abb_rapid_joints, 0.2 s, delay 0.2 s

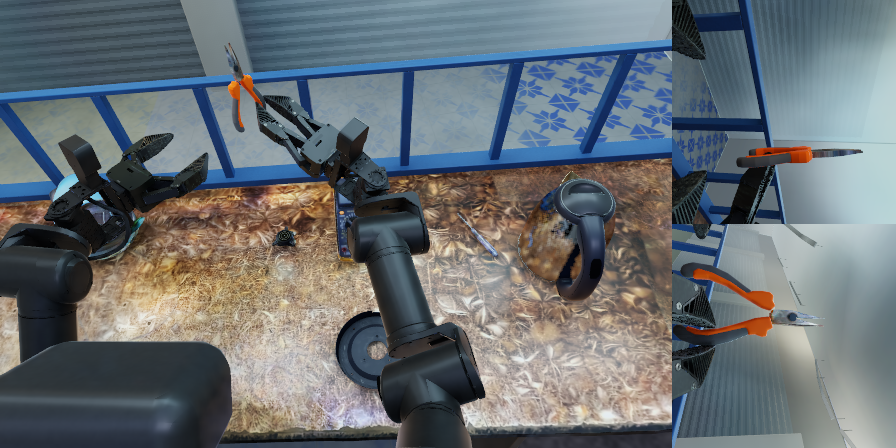R joints -46 -6 21 -60 -29 -12 40, 689 25 329, 53 77 35, 81 -59 8, 17. L joints -23 14 4 -117 17 47 -29, 631 144 298, 82 -57 -3, -57 -82 2, 95. Camera 3 -193 852, 61 10 -78, 6 -99 -8
T_ROB_R: MoveAbsJ [-45.5,-5.7,21.5,-59.6,-28.6,-12.3,39.6], vmax, fine, tool0;
T_ROB_R: g_MoveTo 16.8;
T_ROB_L: MoveAbsJ [-22.9,14.4,3.6,-117.3,17.4,47.3,-29.3], vmax, fine, tool0;
T_ROB_L: g_MoveTo 94.6;

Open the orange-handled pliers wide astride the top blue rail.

T_ROB_R: g_MoveTo 0.0;
T_ROB_L: MoveAbsJ [-25.4,7.7,-2.3,-115.2,20.9,40.0,-22.1], vmax, fine, tool0;
